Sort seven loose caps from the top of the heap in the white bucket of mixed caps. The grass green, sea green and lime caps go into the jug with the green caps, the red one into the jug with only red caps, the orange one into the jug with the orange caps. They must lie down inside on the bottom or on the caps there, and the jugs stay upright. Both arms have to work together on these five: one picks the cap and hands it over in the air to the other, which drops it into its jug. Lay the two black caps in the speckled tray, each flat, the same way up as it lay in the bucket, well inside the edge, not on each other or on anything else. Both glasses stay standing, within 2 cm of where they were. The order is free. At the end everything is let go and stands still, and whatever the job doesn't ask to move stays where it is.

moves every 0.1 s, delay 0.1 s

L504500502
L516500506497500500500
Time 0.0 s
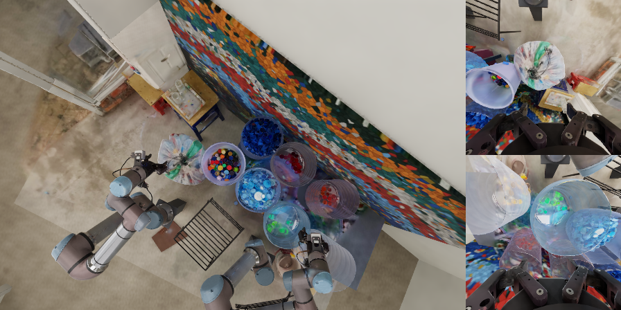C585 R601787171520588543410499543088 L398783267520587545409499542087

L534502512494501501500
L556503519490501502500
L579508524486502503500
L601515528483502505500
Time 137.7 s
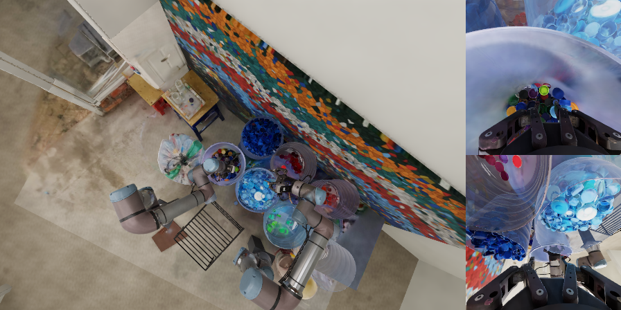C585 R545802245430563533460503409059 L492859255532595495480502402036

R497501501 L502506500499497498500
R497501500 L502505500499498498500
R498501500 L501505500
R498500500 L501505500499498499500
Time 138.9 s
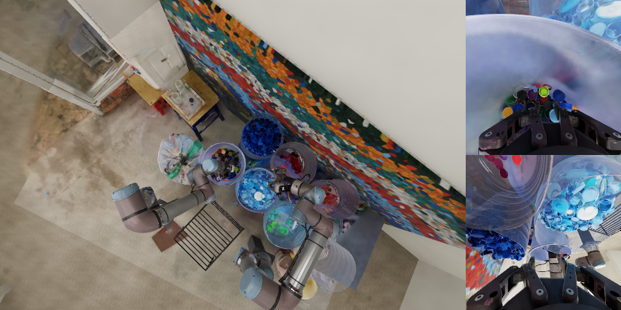C585 R543802245429563532461503408059 L493862254535593495485500401036

L501503500
L500502500
hold
hold
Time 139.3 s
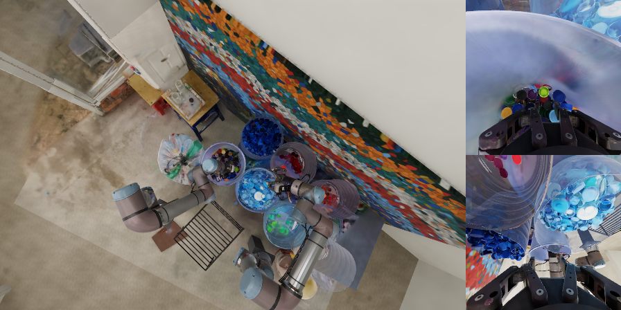C585 R543802245429563532461503408059 L493863254536593495486500401036

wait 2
R496500501501499501500 L502506501
R493500502501498501500 L504511500
R490500503502497501500 L505517500
R488501504501496501500 L506520499
R487501504501496501500 L507522499
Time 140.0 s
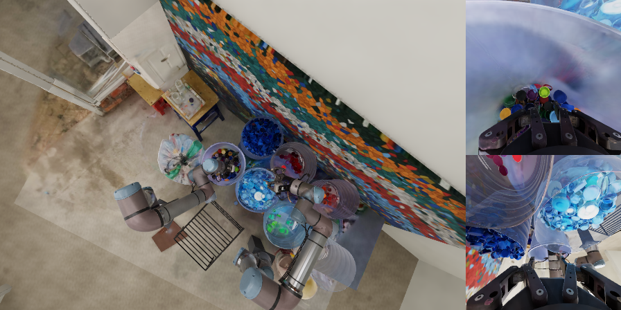C585 R542802246429563531462503407059 L493865254536593495486500401036

R490500504501497501500 L506518499
R490500503501497501500 L506516499
R490499503501497501500 L506515499
R490499503502497501500 L505514499
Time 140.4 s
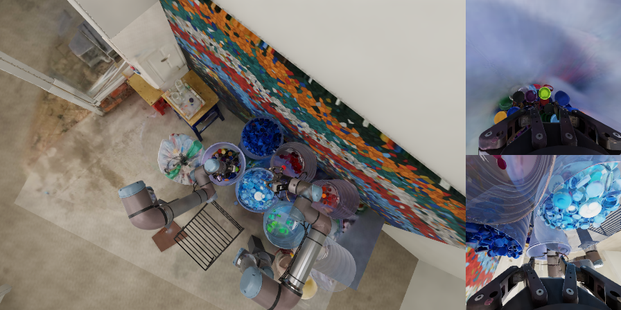C585 R539802246427562530465504406059 L495870254536593495486500401036

R489499503502497501500 L505513499
R489499504502497501500 L505509498500502500500
R489500504501497501500 L505506497500505500500
R489500504501497501500 L507503494500510500500
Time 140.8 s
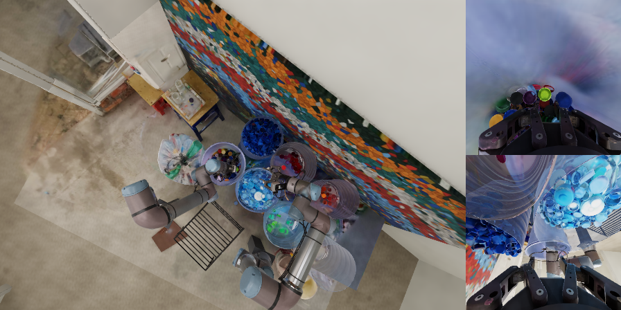C585 R536802247426561529467505406059 L496873254536593495486500401036

R489500504501497501500 L510501492500515500500
R488500504501497501500 L510500492500516500500
R488499504502497501500 L510499492500515500500
R490499503501497501500 L508499494500513500500
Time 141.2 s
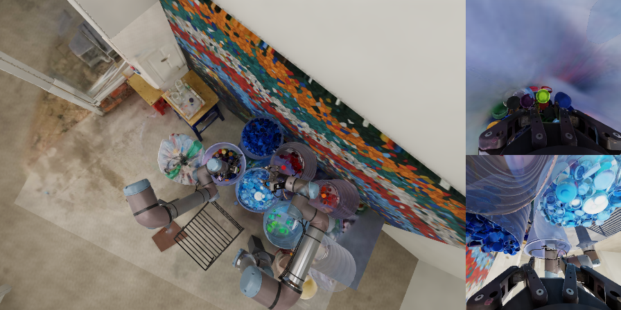C585 R534802248425560527469505405059 L498874252535593491476500403036

R493499502 L507499496500510500500
R492500503501497501500 L510499499500515500500
R490500503501497501500 L513499502500520500500
R489500504502497501500 L513499503500519500500
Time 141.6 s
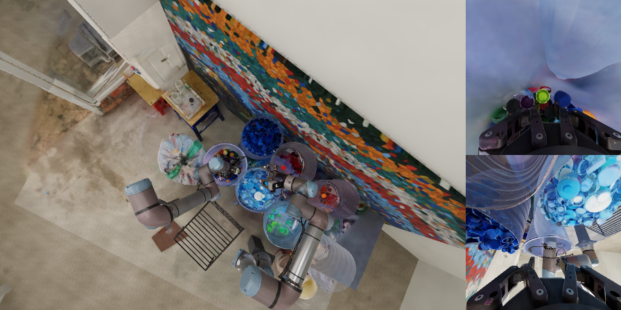C585 R532802249424559526472506404059 L500874251534593487466500406036

R488500504502497501500 L512499503500517500500
R488499504502497501500 L508499502500512500500
R489499504502497501500 L505499502500508500500
R486499505502496501500 L503499501500504500463
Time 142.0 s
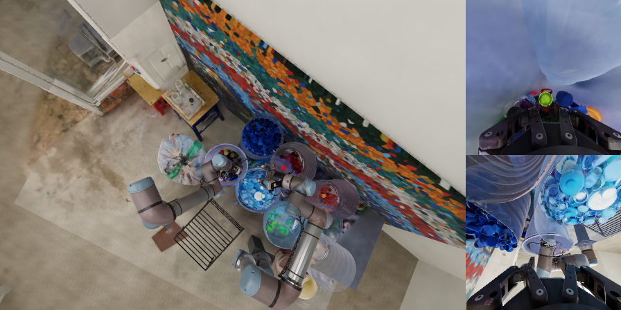C585 R529802249423558525474507404059 L502874252532593482453500412036

R483499506502495501500 L502499501500502500463
R480500506502494501500 L501499500500501500463
R482500506502495501500
R484500505502495501500 L501495500500500500471
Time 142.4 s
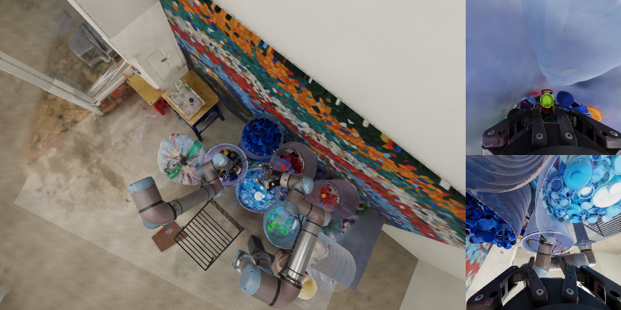C585 R526802250422558524477508403059 L503873252531593482451499413029

R486500504502496501500 L500491500500500500471
R487500504502496501500 L499486501501502500471
R488500504501497501500 L498481502502504500490
R488499504501497501500 L496478503503506500490
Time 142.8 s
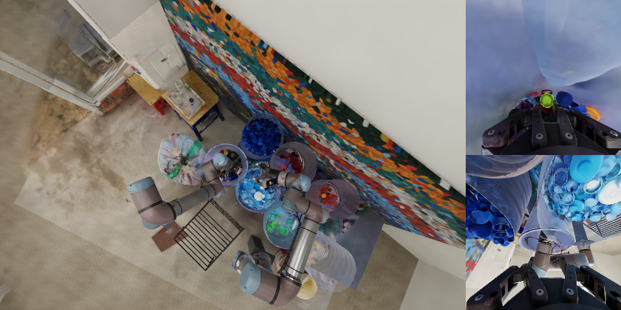C585 R522802252420557521481510402059 L503872252531593481450499414029

R488499504501497501500 L495476503504507500490
R488499504501497501500 L494475503504507500490
R488500504502497501500 L494474503504508500490
R489500504502497501500 L494475503504507500490
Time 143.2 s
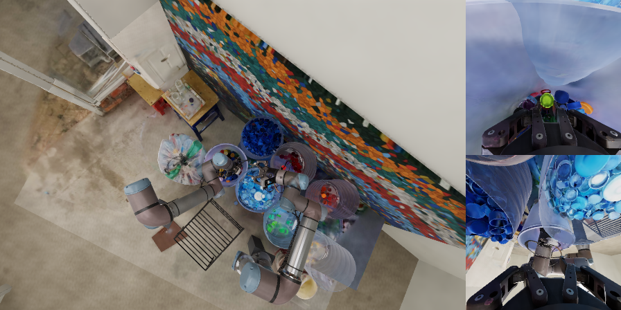C585 R519802252419556520483510402059 L502867253530594482445501416029

R489500504502496501500 L494475504504509500490
R489500504502496501500 L494475504505510500490
R489500504501496501500 L494475504505512500490
R489500504501497501500 L494475504506513500490
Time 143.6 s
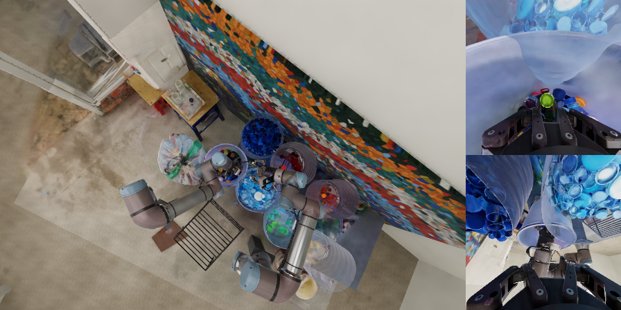C585 R516802253418555518486512402059 L500861253528594483439504421029

R488500504501497501500 L494475504506514498490
R488499504501497501500 L494475503505514496490
R488499504501497501500 L495475503505514494490
R489499503501497501500 L495475503505514493490
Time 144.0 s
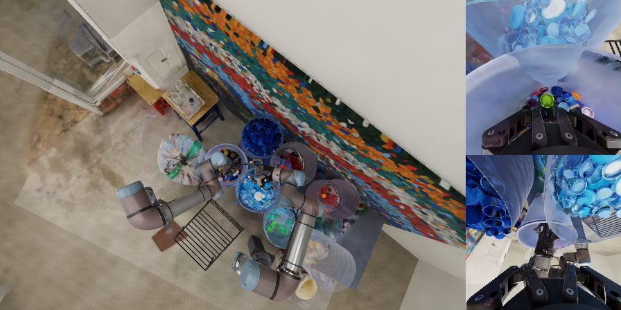C585 R513802254418554517488513401059 L499856254527595484430508429029

R489500503502497501500 L495475503505514492490
R489500504502497501500 L495475503505514491490
R488500504502497501500 L494476503505515490490
R490500504501497501500 L495479502504513491490
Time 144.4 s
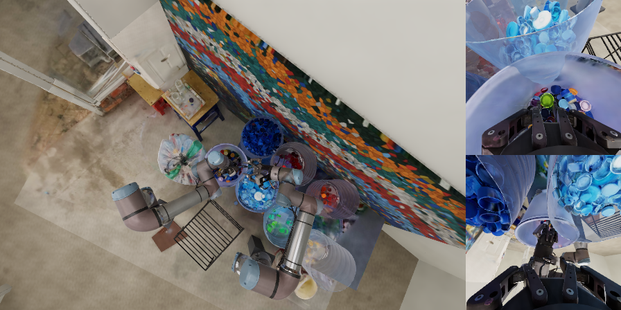C585 R511802255417553515491514401059 L498850255532594484423516438029

R490500504501497501500 L495478502504513490490
R490500503501497501500 L495478502505513490490
R489500503501497501500 L495477502505514489490
R490500503501497501500 L495479502505512490490
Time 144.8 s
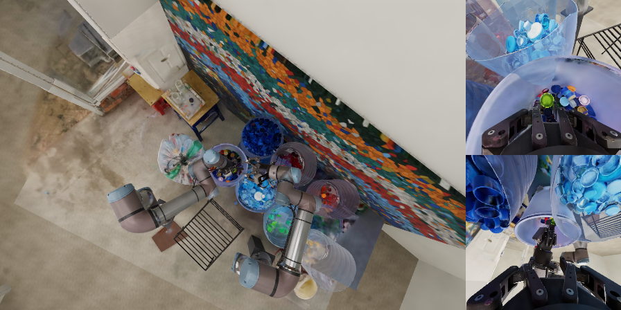C585 R508802256416553514493515401059 L497845256536592484419523446029

R491500503501497501500 L495479502505512490490
R491499503501497501500 L495478502506513489490
R491499503501497501500 L495477502506513488490
R492499503 L495480502506512489490
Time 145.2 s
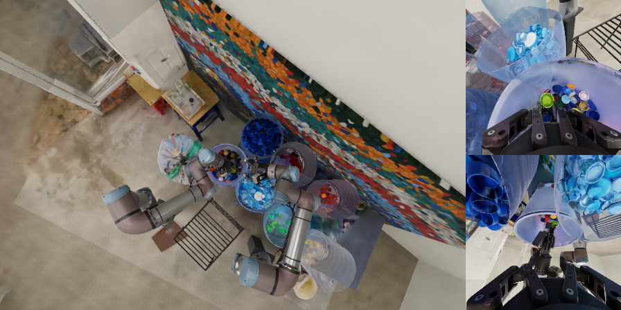C585 R506802256415552512495515401059 L496839256543589483416533458029

R492500503 L495479502506512489490
R493500503501498500500 L495478502507512489490
R492500503 L495477503507513488490
R493500502501498500500 L495479502506511489490
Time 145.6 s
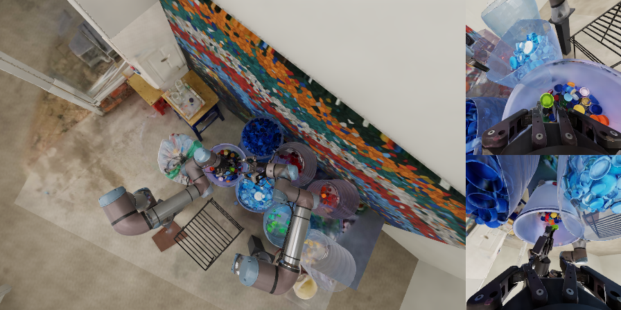C585 R504802257415551511497516401059 L495835257549586483415542467029

R493500503 L495479502507511489490
R493500503501498501500 L495478502507511488490
R493500503501498501500 L495477502508511488490
R494499502 L495479502507510489490
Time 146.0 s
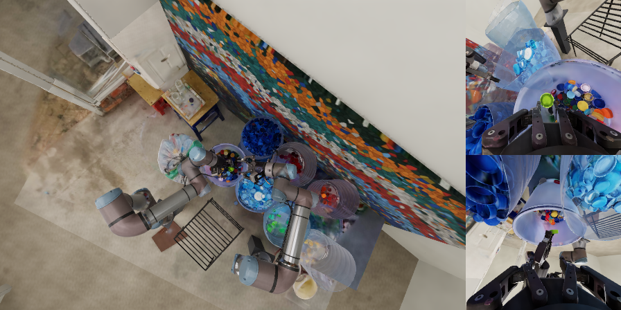C585 R502802257415551510498517401059 L494829257556581482417552480029

R493499502501498501500 L495479502507510489490
R493499502 L495478502507510489490
R492500503501497501500 L495477502508510488490
R493500502 L496479502507509489490
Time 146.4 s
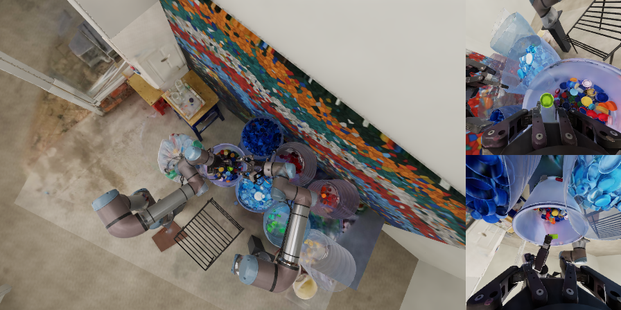C585 R501802258414551509500517402059 L493824258562577482421561490029

R493500503 L495479502507509489490
R493500502501498501500 L495478502507509489490
R493500503 L495478502507508489490
R493500502501498500500 L495478502507508489490
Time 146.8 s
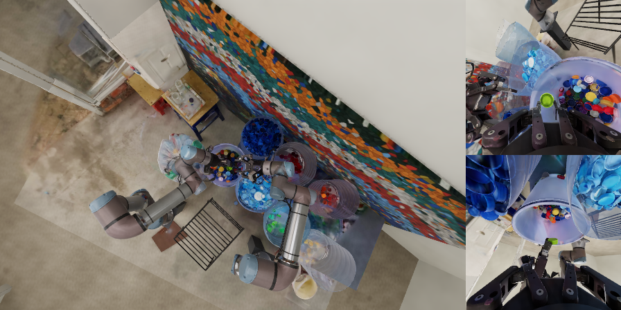C585 R499802258414550508502518402059 L492819259567572481427568500029

R494500502 L496482501506506491490
R494500502501498500500 L496483501505505492490
R495500502 L496484501504504493490
R495500502 L496485501503503494490
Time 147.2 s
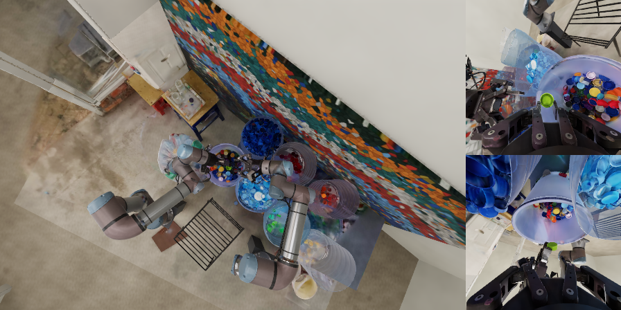C585 R497802259414550507503519402059 L491814259572567481433574508029

R495500502501498501500 L496485501502502494490
R495500502 L496486501502501495490
R495500502 L497487501501501495490
R496500502 L497489501501501496490
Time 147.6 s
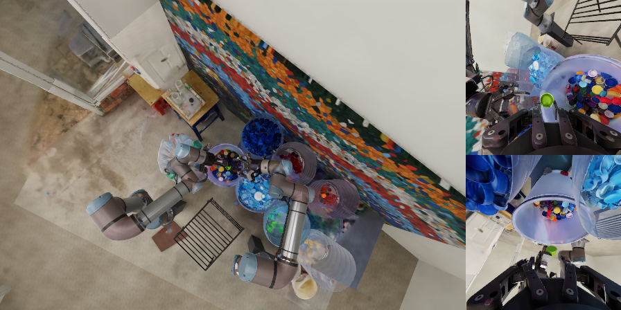C585 R496802259413550506504519402059 L490811260574564481436576510029

R496500501 L497490500501501496490
R496500501 L498491500501501497490
R497500501501499500500 L498491500501500497490
R497500501 L498492500
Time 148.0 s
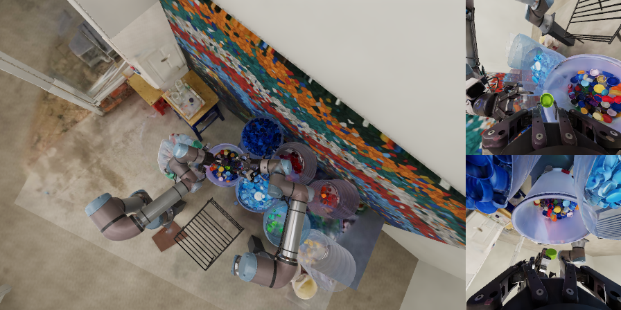C585 R495802260413549506505520402059 L490808260576562480439579512029

R497500501 L498493500501500498490
R498499501 L498494500
R498499502 L498494500500500498490
R498500502 L498495500
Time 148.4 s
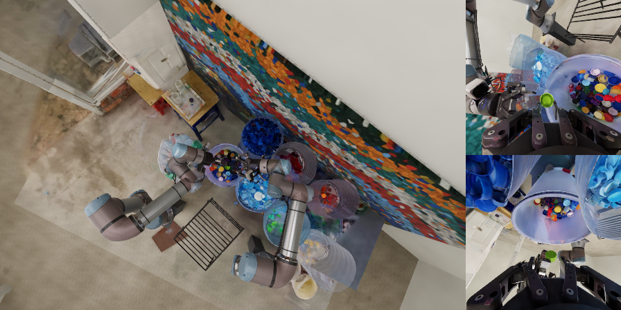C585 R495802260413549506505520402059 L489807260577561481440579512029

R498500502500499500500 L498495500500501498490
R498500501 L498495500
L499495500501501498490
L499495500
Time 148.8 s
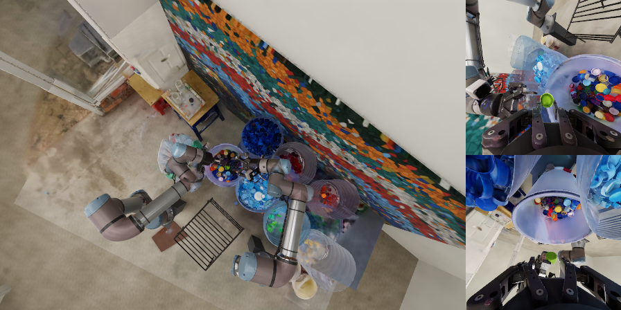C585 R494802260413549505506521402059 L489806260578560480442580513029

R499500501 L499495500
R499500501 L499494501501500498490
R499500501 L499494501
R498500500500499501500 L499494501500500498490
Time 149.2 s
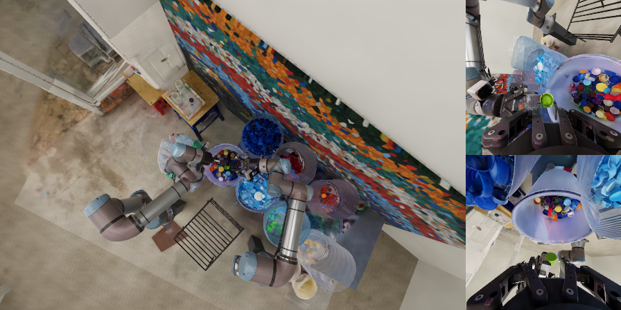C585 R494802260413549505506520402059 L489805260578559480442581513029

L499494500
L499495500
L499497500
L500497500
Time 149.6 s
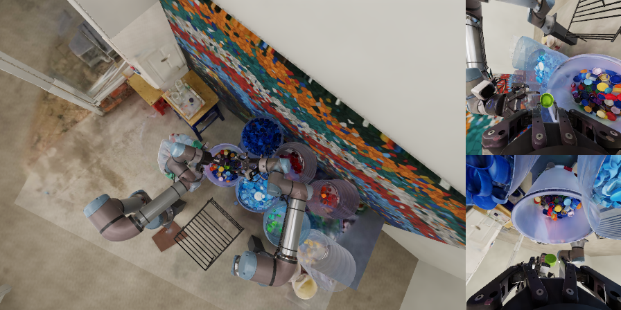C585 R494802260413549504507520402059 L488804260579558480443581513029

L500498500
hold
hold
hold
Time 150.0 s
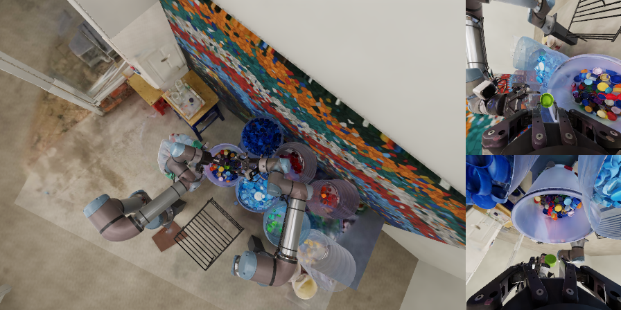C585 R493802260413548504507520402059 L488804260579558480444582513029

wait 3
R498502498
R496503497
R494504495
R493504493
R492503493
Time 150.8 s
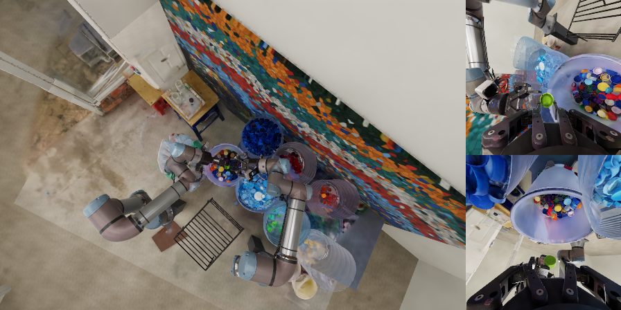C585 R493803260413548504507520402059 L488803260579558480444582513029

R493503493
R493503495
R493503497
R493503498
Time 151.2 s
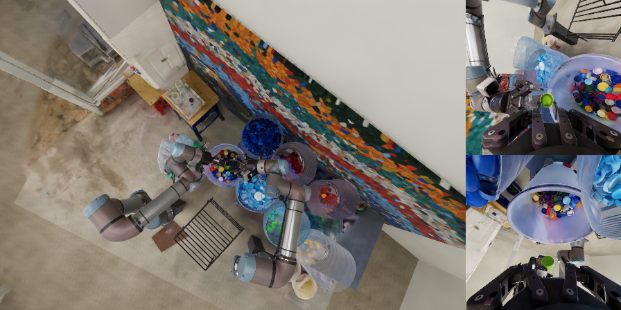C585 R491804258413548504507520402059 L488803260579558480444582513029

R493502499
R494502499
R494501499
R495501499
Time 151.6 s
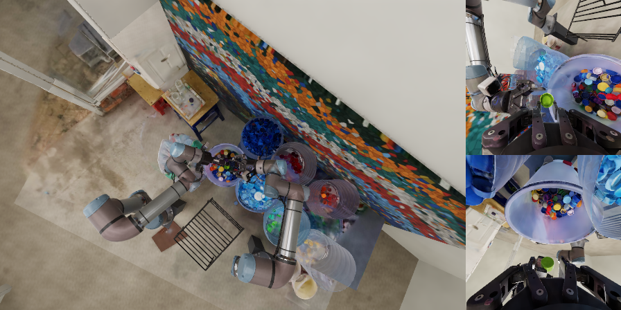C585 R490804258413548504507520402059 L488803260579558480444582513029

R495501500
R496501500
R496501500
R497501500
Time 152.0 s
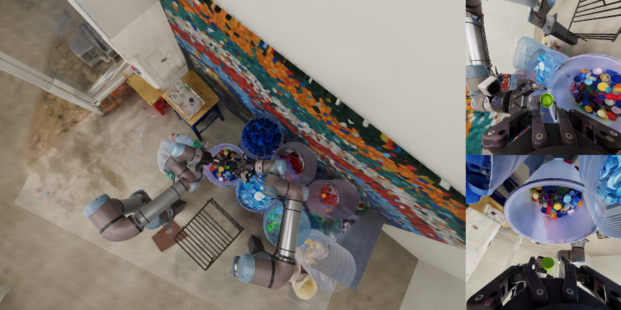C585 R489805258413548504507520402059 L488803260579558480444582513029

R496502499
R496502499
R496502499
R496502500
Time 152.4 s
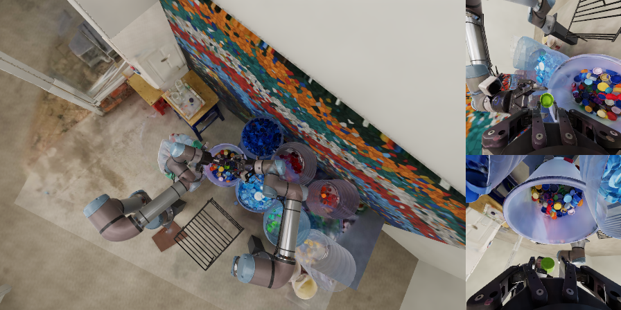C585 R488805258413548504507520402059 L488804260579558480444582513029

R496502500
R496502500
R497501500500500500460
R498501500500500500460
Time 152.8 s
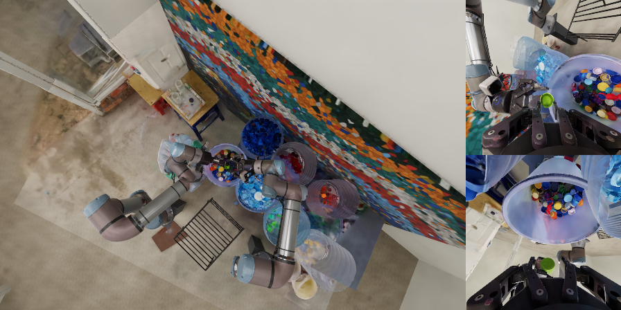C585 R487805258413548504507521402059 L488804260579558480444582513029

R498501500500500500460
hold
R499501499500500500460
R498501498500500500461
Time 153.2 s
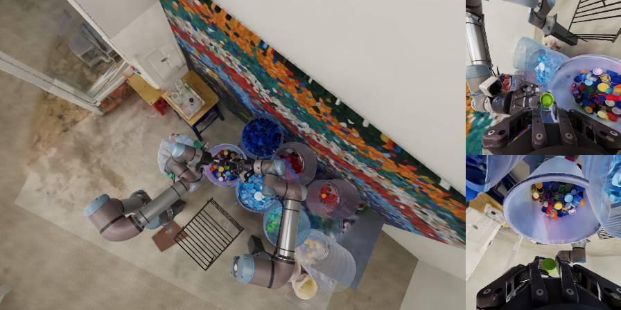C585 R487805258413548505506521402039 L488804260579558480444582513029

R498501498500500500461
R499501498500500500461
R499500498
R499500498
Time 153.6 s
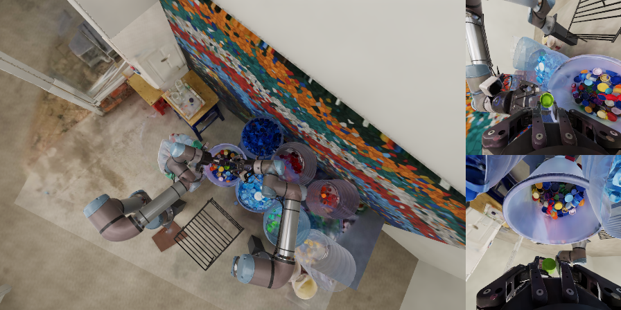C585 R487806258413548505506521402039 L488804260579558480444582513029

R499500498
R499500498
R499500498
R499500498
R499500498
R499500498
R499500498
R499500498
R499500498
R499500498
R499500498
R499500498
R499500498
R499500498
R499500498
R499500498499499499521
R499500498499499499521
R499500498499499499521
